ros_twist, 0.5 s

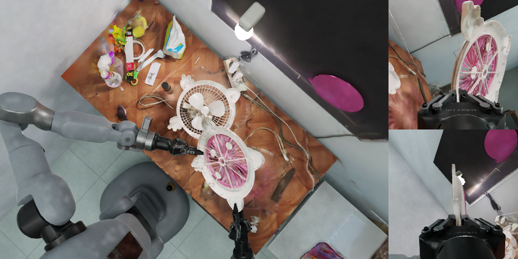R 407 -134 322, 48 85 24, 75 -24 -62, 11. L 422 81 246, 62 -78 -2, -32 -28 90, 6. Camera 419 118 1197, 4 5 -100, 79 -61 0

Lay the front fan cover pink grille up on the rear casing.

right_twist: {linear: {x: -0.051, y: 0.070, z: 0.100}, angular: {x: -0.19, y: -0.73, z: 0.05}}
right_gripper: {position: 0.000}
left_twist: {linear: {x: -0.002, y: 0.055, z: 0.081}, angular: {x: -0.19, y: -0.71, z: 0.07}}
left_gripper: {position: 0.000}
